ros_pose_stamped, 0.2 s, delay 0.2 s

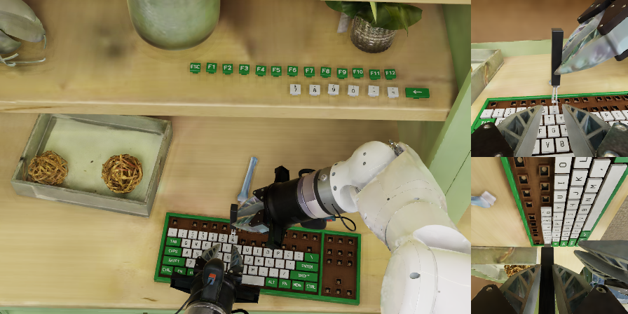R 559 -37 116, 10 72 -68, -99 13 0, 15. L 509 -17 78, 90 -18 -39, -19 -98 0, 23. Camera 9 -17 1196, 53 -1 -85, 0 -100 2
right_pose: {position: {x: 0.5587, y: -0.0365, z: 0.1163}, orientation: {x: -0.603, y: 0.691, z: 0.263, w: 0.300}}
right_gripper: {position: 0.0146}
left_pose: {position: {x: 0.5087, y: -0.0174, z: 0.0782}, orientation: {x: 0.830, y: -0.080, z: 0.549, w: 0.053}}
left_gripper: {position: 0.0225}

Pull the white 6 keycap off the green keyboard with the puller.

right_pose: {position: {x: 0.5587, y: -0.0366, z: 0.1163}, orientation: {x: -0.603, y: 0.691, z: 0.263, w: 0.300}}
right_gripper: {position: 0.0000}
left_pose: {position: {x: 0.5112, y: -0.0202, z: 0.0548}, orientation: {x: 0.841, y: -0.082, z: 0.532, w: 0.054}}
left_gripper: {position: 0.0224}
